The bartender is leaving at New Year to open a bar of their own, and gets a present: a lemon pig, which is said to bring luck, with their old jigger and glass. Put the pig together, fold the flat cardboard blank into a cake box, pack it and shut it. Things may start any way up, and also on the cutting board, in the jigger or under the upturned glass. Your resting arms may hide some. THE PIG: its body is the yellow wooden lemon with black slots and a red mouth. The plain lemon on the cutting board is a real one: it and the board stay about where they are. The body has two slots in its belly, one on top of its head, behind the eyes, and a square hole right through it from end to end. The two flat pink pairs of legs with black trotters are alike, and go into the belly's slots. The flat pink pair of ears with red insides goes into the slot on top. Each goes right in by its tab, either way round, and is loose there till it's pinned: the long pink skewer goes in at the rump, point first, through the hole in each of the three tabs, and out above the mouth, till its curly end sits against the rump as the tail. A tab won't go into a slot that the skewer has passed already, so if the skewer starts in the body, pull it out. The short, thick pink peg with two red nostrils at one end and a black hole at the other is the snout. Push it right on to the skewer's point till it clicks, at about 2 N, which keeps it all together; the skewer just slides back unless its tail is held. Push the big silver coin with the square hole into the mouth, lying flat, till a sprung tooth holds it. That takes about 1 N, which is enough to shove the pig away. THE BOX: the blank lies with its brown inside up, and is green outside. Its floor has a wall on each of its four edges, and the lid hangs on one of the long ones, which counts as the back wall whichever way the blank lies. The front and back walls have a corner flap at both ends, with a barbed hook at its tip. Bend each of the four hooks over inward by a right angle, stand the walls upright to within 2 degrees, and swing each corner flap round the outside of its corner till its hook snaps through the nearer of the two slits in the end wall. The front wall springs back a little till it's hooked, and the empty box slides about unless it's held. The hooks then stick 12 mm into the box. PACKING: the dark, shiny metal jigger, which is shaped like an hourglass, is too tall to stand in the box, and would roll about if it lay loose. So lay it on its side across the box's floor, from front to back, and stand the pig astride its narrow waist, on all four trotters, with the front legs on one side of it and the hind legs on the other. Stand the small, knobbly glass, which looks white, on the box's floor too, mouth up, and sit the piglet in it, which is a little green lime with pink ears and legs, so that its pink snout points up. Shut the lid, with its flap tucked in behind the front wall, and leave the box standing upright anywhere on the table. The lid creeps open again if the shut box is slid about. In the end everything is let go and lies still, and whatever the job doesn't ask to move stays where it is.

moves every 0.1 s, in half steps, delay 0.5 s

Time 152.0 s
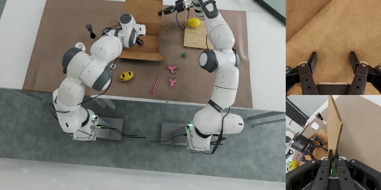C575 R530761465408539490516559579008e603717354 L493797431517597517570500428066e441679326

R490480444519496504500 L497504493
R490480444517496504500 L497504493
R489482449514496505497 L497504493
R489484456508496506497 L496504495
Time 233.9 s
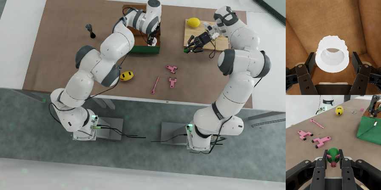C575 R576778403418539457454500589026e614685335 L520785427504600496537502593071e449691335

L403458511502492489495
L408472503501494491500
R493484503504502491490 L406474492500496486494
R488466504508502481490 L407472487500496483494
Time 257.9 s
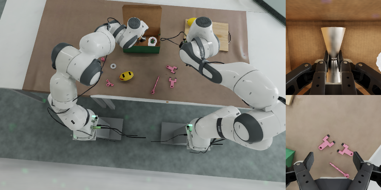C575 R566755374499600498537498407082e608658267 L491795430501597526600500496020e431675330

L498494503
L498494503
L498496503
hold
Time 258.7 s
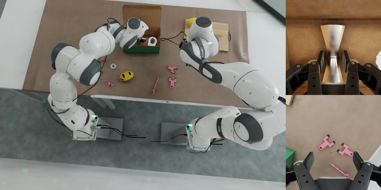C575 R566755374499600497537498407082e608658267 L491795430501597525600499496040e431675330

L497394501
L497374501
L501366503
L502368504
L504410505
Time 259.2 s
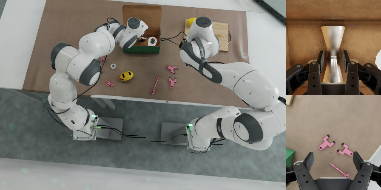C575 R566755374499600497537498407082e608658267 L491793430502597526600499497040e430674329

L505452506
L492484480495508507539
L478498454492514509539
L465498430489520509538
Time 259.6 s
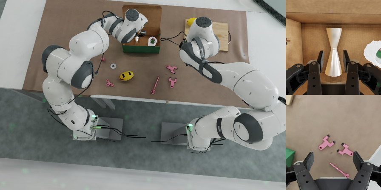C575 R566755374499600497537498407082e608658267 L490776430503597525600498498040e424669324

L471494436491516506526
L465490428491518506513
L460490420489518505500
L453492410488522507500
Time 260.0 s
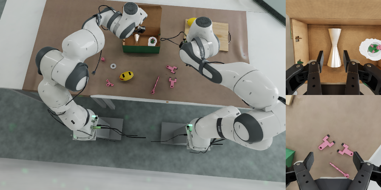C575 R566755374499600497537498407082e608658267 L489767429502597525600498497047e420666321

L465494428489516505500
L464494425489516505500
L461494422489518505500
L458496413487520505500
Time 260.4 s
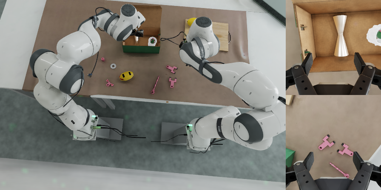C575 R566755374499600497537498407082e608658267 L484767421501598520599501490079e416664317

L467494431491516503500
L466492429491516503500
L463492424489518502500
L458492413488520504500
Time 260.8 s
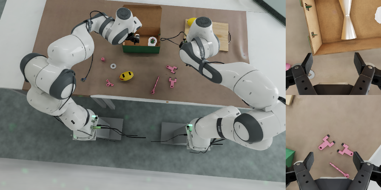C575 R566755374499600497537498407082e608658267 L478766411500599515598503482079e409661311

L469492433492516502500
L466490429492516502500
L463490424489518502500
L457492415488520504500
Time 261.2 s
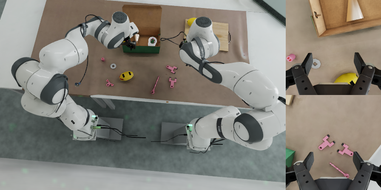C575 R566755374499600497537498407082e608658267 L472767401498599510596505474079e404660306

L467490434491516503500
L467492431490516500500
L466496426489518502500
L458500416488520504500
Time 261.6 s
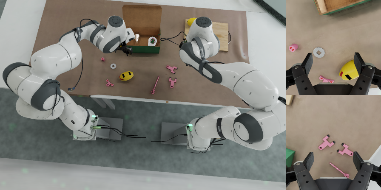C575 R566755374499600497537498407082e608658267 L466767391497600505594505466079e397659300

L472498435492516502500
L472504435492516502500
L470514431489518502500
L464522422486522503500
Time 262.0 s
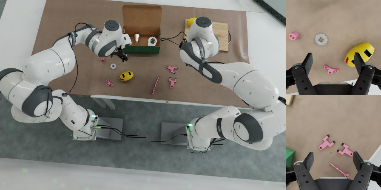C575 R566755374499600497537498407082e608658267 L460767381494600500591505459079e391659295

L464540425486524503500
L470550431486524503500
L474560436486524503500
L481566446486522503500
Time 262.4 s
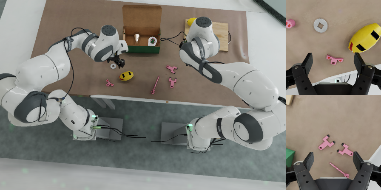C575 R566755374499600497537498407082e608658267 L454769371492600495587505452079e386660290

L489566459490520500500
L496560471490516500500
L500554478493514500500
L505542489493510500500
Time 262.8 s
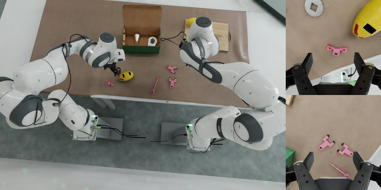C575 R566755374499600497537498407082e608658267 L448777361488599488581503442079e383660287

L509526497496508499500
L514514505
L516504508
L515502510
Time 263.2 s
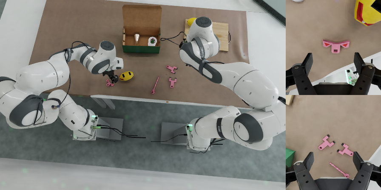C575 R566755374499600497537498407082e608658267 L443786353485598484576501435079e383660287

L515500510
L515500510
L513500509
L512500508
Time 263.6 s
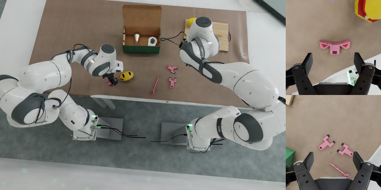C575 R566755374499600497537498407082e608658267 L442790351483597483573501432079e385660289

L509508508499500502494
L505516506499500502494
L504522505499500502495
L501522503
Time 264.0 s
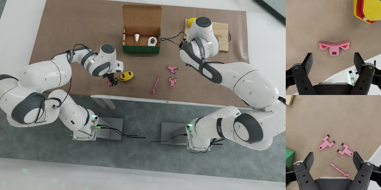C575 R566755374499600497537498407082e608658267 L443791351484597483573500432079e385660289

L499516502
L500514500
L500514500
L500516500
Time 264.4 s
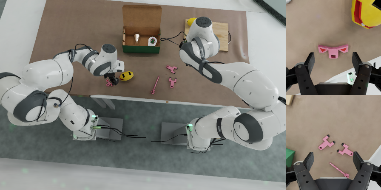C575 R566755374499600497537498407082e608658267 L444792352484597483573500431073e386660291

L498512499
L499508497
L498504496
hold
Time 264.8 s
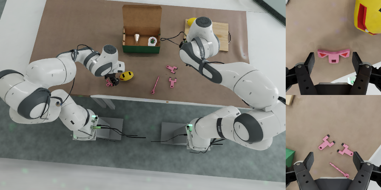C575 R566755374499600497537498407082e608658267 L444795352483597482573500431073e389659294

hold
hold
hold
hold
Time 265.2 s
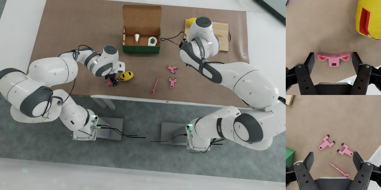C575 R566755374499600497537498407082e608658267 L444797353483597482573500431073e391659295

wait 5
L498498496501500498460
L498498499501500498460
L498498499501500498460
L498498499500500500460
L498496499500500500460
L498496499500500500460
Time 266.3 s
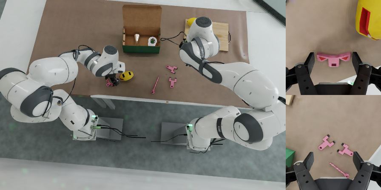C575 R566755374499600497537498407082e608658267 L444797352483597482573500431072e391659295

hold
hold
hold
hold
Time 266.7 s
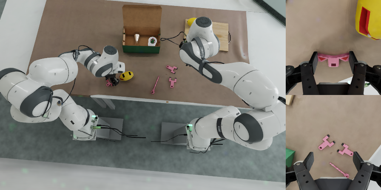C575 R566755374499600497537498407082e608658267 L444797352484597482573500431061e391659295

L497470501
L497440501
L496420519499482497490
L499410540501466491490
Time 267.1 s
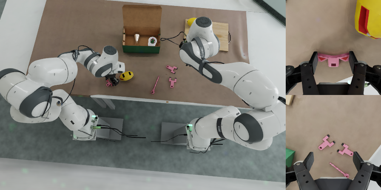C575 R566755374499600497537498407082e608658267 L445797352484597483573500431061e390659295

R471508497 L497418554501456491490
R442518492 L494430554502456494490
R415528490 L495442550501456496490
R428528495 L500462536500468500490
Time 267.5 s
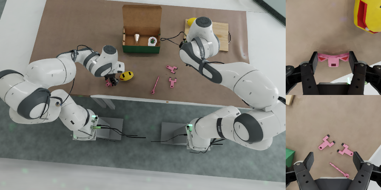C575 R566755374499600497537498407082e608658267 L444794351484597482573499432061e388659293

R423538499 L500462536500468500490
R420542501 L498460538498466499490
R408546503499506497500 L497452544498460499490
R425538504499506497500 L497460537498468499490
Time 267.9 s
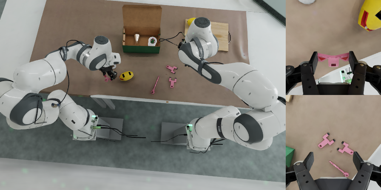C575 R562755373498600497538498408082e607658267 L443782357494598480583494445061e382661287

R421538506 L496458538498468499490
R414536509 L497456539498466499490
R402538508 L497450544498462499490
R418532510 L497460537498468499490
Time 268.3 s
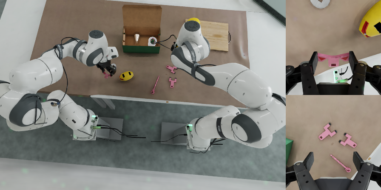C575 R552758370499600498539498408082e605658269 L443777362500598480590492458061e381661286

R415536507 L497458537498468499490
R409536508 L497458539498466499490
R399540506 L497452544497460498490
R416534506 L497462537498468499490
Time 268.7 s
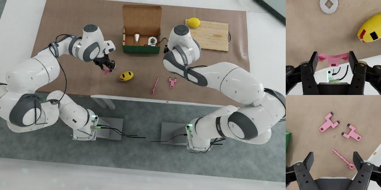C575 R542762369499600498538498408082e601658273 L443772366506598480595489471061e381661284

R413538506 L496460538498468499490
R408538507 L496458538497466498490
R397540505 L496452541497462498490
R416536506 L495462535496468499490
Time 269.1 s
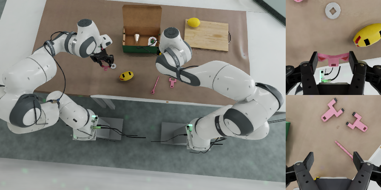C575 R531765368500600498538498408082e597658278 L443766371511598481598486485061e380661283

R412538505 L497460537497468498490
R408540507 L497458539497466498490
R399544506 L497454544497460498490
R417538509 L497462537496468499490
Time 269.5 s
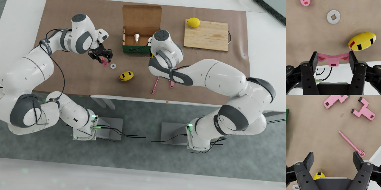C575 R520769366500600498538498408082e593658283 L442761375517597484598482499061e380662282

R414542509 L497460537496468499490
R413542511 L496460538497466498490
R401546510 L496454545495462497490
R418540510 L495464535497470498490
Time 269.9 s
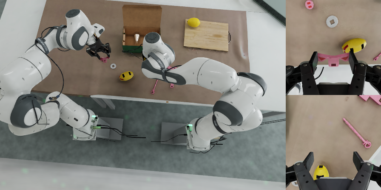C575 R509772365499600497538498407082e588660288 L442755380523596486597479513061e380662282

R416544510 L496462538497468498490
R411544510 L497462539495466497490
R399546509 L497456544495460497490
R417542509 L498464538496468499490
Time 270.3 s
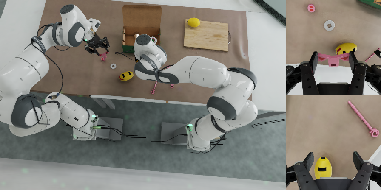C575 R498775363498600496537497407082e583662294 L441749384528596490593476527061e381662281

R442536511 L497456547497462498490
R467528516 L497446554496454495490
R483522518 L497436565496446492490
R487516515 L497434568497446493490
